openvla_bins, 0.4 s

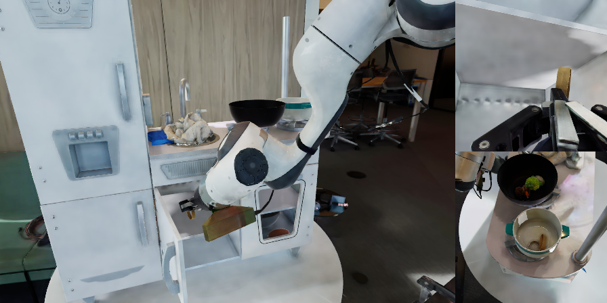R -97 158 775, -41 38 83, -84 20 -51, 2. Camera 669, -3 -95 -32

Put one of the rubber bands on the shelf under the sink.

119 136 145 127 128 128 99
